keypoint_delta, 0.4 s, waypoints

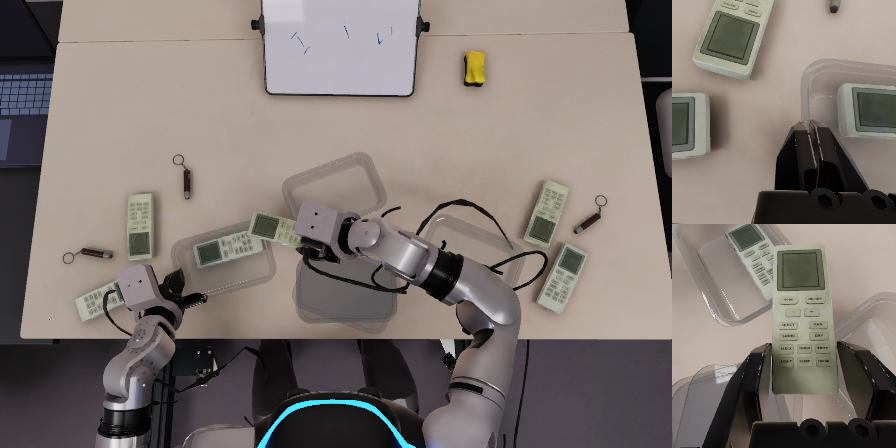R -68 771 142, -72 68 16, 24 2 97, 43. L -295 811 84, -7 70 71, 95 -18 27, 2. Camera 846, -2 98 21, 100 2 0

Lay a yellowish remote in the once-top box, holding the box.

R442499501513500480478498398 L500500500496501499504499501
